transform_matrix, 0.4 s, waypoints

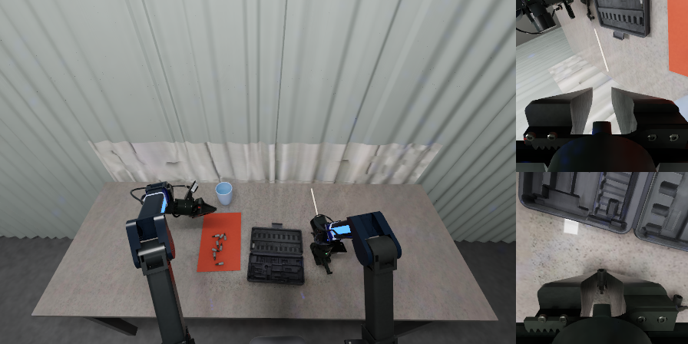R 334 -194 24, 0 1 -100, 99 16 0, 11. L 456 222 232, 18 -87 -46, 29 50 -82, 22. Camera -56 67 1016, 67 -2 -74, -3 -100 0
right matrix: -0.156 0.988 0.000 0.334 0.988 0.156 0.006 -0.194 0.006 0.001 -1.000 0.024; gripper: 0.011
left matrix: -0.940 0.293 0.176 0.456 -0.008 0.496 -0.869 0.222 -0.342 -0.818 -0.463 0.232; gripper: 0.022

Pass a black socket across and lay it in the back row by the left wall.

right matrix: -0.170 0.985 0.002 0.335 0.985 0.170 0.013 -0.193 0.012 0.004 -1.000 0.046; gripper: 0.000
left matrix: -0.940 0.294 0.176 0.455 -0.007 0.497 -0.868 0.222 -0.342 -0.817 -0.465 0.232
